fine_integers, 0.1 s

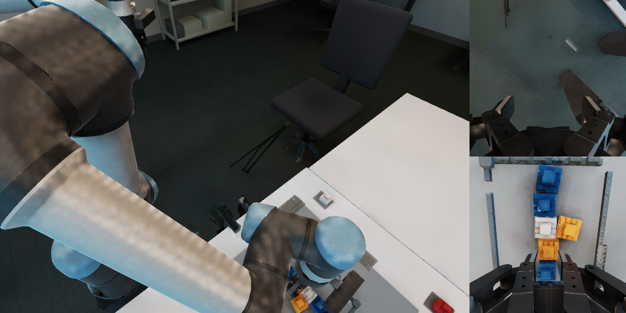R 400 -561 61, 0 0 -100, -100 -10 0, 25. L 327 250 307, -2 1 -100, -68 -73 1, 85. Camera 185 -579 712, 35 54 -77, 84 -55 0
39999,-56124,6067,-23231,21083,-30,2475,32736,25024,30706,29217,-11484,-336,8490

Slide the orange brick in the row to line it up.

40005,-56200,5225,-23240,21087,6,2470,32728,25028,30692,29217,-11484,-342,8490
